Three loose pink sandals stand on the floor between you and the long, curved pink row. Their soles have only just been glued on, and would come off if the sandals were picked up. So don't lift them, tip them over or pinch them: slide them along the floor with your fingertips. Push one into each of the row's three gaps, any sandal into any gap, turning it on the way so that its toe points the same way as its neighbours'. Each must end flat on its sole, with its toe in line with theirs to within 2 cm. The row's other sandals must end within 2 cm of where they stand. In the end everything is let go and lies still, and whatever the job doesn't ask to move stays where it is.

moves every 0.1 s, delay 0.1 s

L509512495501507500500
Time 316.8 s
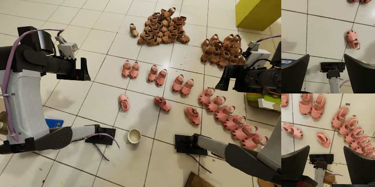C570 R596605294507588546599498489087 L419607313506589544599499489087

L517523491503515499500
L516517491504514499500
L520512488506518499495
L524515488508521498495
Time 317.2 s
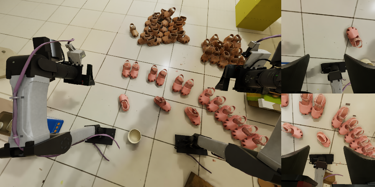C570 R596605294507588546599498489087 L422616311510590543598499479085

L521512490506518498500
L522515489506519498500
L525519491507521497500
L521514490505518497500
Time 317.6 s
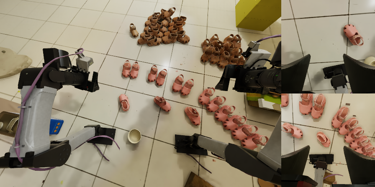C570 R596605294507588546599498489087 L429624307520588543592499461083

L522514490506519497495
L525518490508522496495
L521513490506518497500
L522514490505519496500
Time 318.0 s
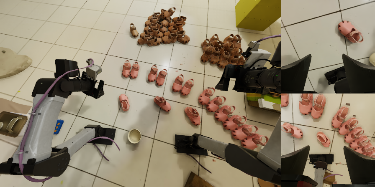C570 R596605294507588546599498489087 L434632303529587541584498446078

L525518491507522496500
L521514490505518496500
L523515489505520496495
L526518491507522495495
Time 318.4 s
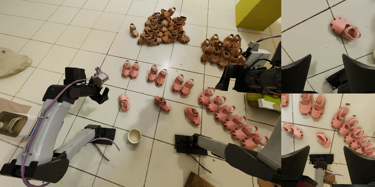C570 R596605294507588546599498489087 L439639300537585538574498433076

L521514491506518495500
L520513491505517495500
L521511493506517495500
L522513491505518495500
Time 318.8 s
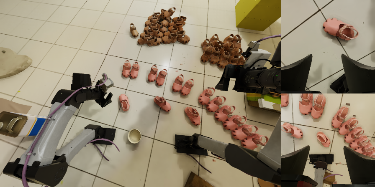C570 R596605294507588546599498489087 L444646297546583533562497421074

L516507493504514496500
L515503495505512496495
L514502497505511495495
L514503496504511495500
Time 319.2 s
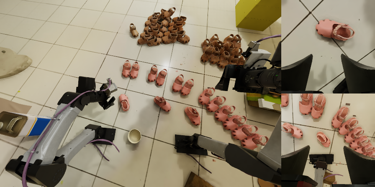C570 R596605294507588546599498489087 L447650295550582529554497416071

L513503496504510496500
L513502497504509496500
L512502497503509496500
L511501497504508496500
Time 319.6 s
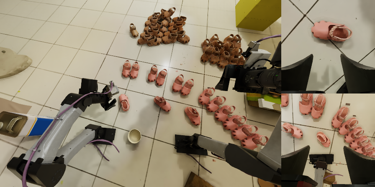C570 R596605294507588546599498489087 L450653293554580526547497412069

L512501497504508496500
L510500498503507496500
L508496499503505497500
L507495501503504497500
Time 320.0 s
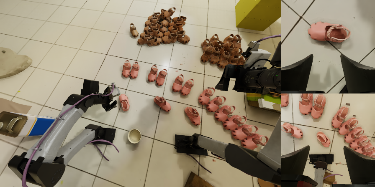C570 R596605294507588546599498489087 L451655292555580524543497410069

L507495501503504497500
L507495501503504497500
L506495501503503497500
L505496500502503497500
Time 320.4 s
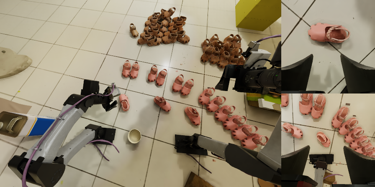C570 R596605294507588546599498489087 L452655293557579524542497409069

L504496500
L502497500
hold
hold
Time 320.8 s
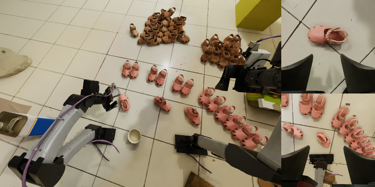C570 R596605294507588546599498489087 L453654292559578523540497408069

hold
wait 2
L500515501
L500530501500499501500
L500543496498498501500
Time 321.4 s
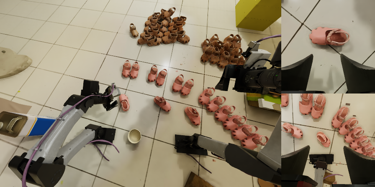C570 R596605294507588546599498489087 L453657294560576526540501408069

L499537493496498502500
L498538493494498502500
L499541496495497502500
L498534495495497502500
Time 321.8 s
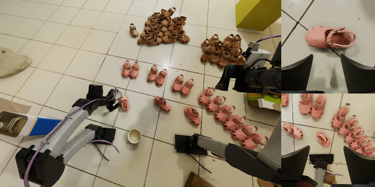C570 R596605294507588546599498489087 L454668295560575527539502408069

L503524495494497502500
L510513501496498502500
L520509506496498502500
L527507508495496502500
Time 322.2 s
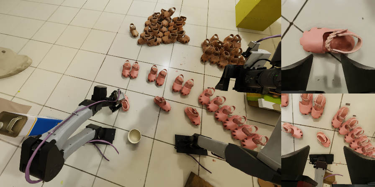C570 R596605294507588546599498489087 L457673295560576525538501407069

L530503511496494502500
L532501512496492501500
L523501507495485501500
L516502504495478501500
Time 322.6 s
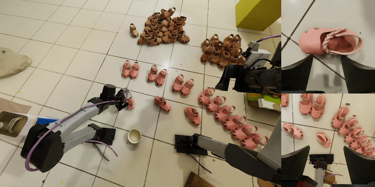C570 R596605294507588546599498489087 L468674297559576526539501408069

L511503502496473501500
L508506502496471501500
L503506501496470502500
L500506501496469502500
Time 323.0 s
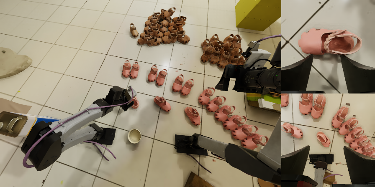C570 R596605294507588546599498489087 L474673297554576536556500417069

L500505503497469502500
L501504505498468502500
L502503508499468502500
L505500512501467501500
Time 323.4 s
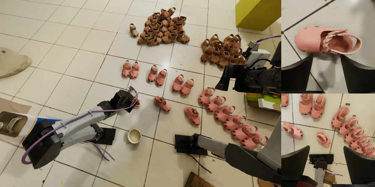C570 R596605294507588546599498489087 L476676294542579544574498433069

L508495516502466500500
L509492518503465500500
L509493519504464500500
L510493521505464499500
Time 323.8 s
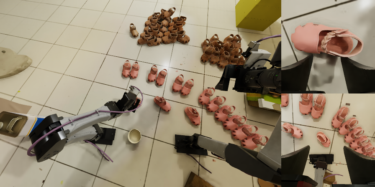C570 R596605294507588546599498489087 L479676295529581551587499451069

L509493522505464499500
L509492521506465499500
L508492521506467499500
L508492522507468499500
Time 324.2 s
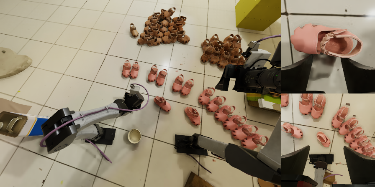C570 R596605294507588546599498489087 L483676298509582557598502482069

L508493522507470498500
L509493521508471498500
L508493521508473499500
L509493521508474499500
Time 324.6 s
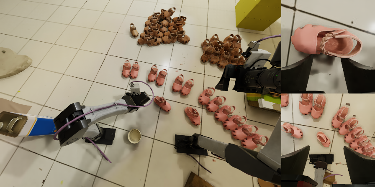C570 R596605294507588546599498489087 L484676301493582557600503507069

L508494521508475498500
L508494520508476498500
L507495520508477499500
L507495521508477499500
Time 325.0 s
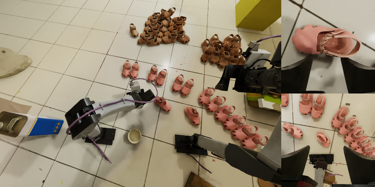C570 R596605294507588546599498489087 L486675304480582554596504528069

L506496521508478499500
L505495521508478499500
L504496521507478499500
L504497522507478499500
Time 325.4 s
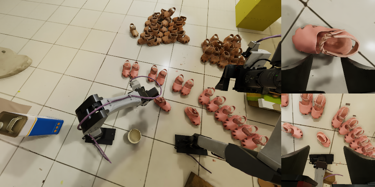C570 R596605294507588546599498489087 L488675306470581550589504545069

L502498523507478499500
L501498522506478499500
L500499522505478499500
L501500522505478498500
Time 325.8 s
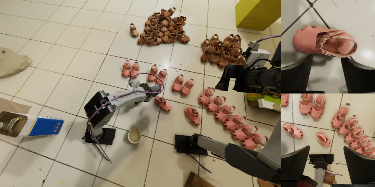C570 R596605294507588546599498489087 L488674309461581544578504562069

L501501520504479498500
L500502519503479498500
L500502516503484498500
L499503516503484498500
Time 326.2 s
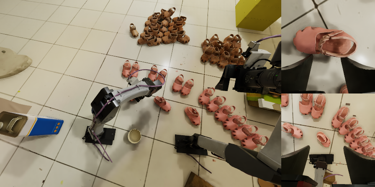C570 R596605294507588546599498489087 L489674313455582535565503576069

L498503515503483499500
L498504515503484499500
L498505513503489500500
L497504510503493501500
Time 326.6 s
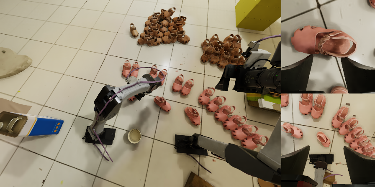C570 R596605294507588546599498489087 L489674315454584529555502584069

L497503509503496502500
L497502509503497503500
L496502509502497503500
L496502509502497503500
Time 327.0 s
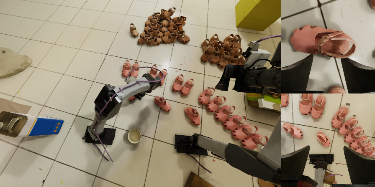C570 R596605294507588546599498489087 L489674315453584528553501585069

L496502508503498502500
L497501505503499502500
L497500504
L498500503
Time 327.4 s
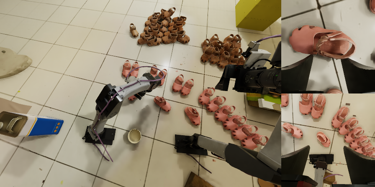C570 R596605294507588546599498489087 L489675316452583528551500586069

L499500502
hold
hold
hold
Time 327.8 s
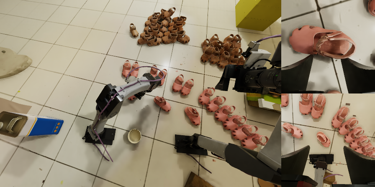C570 R596605294507588546599498489087 L488675317451582529551500586069

hold
L506495497
L511489494
L513472493
L513458492
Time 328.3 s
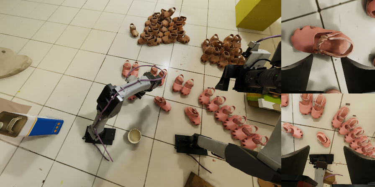C570 R596605294507588546599498489087 L488672317449581528550502586069

L514446492501503498500
L513442493501505497500
L507458493501513497500
L500471491501519499500
